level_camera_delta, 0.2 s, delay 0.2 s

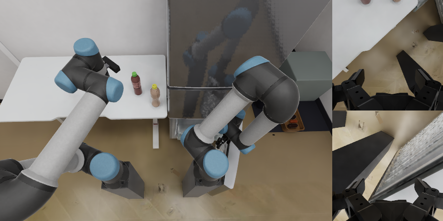R 379 1187 393, -11 93 -36, 86 27 43, 85. L -280 744 514, 1 100 2, 75 1 -66, 85. Camera 1560, 0 87 49, 100 0 0

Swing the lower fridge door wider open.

R506525498505465514500 L516520511509499494500
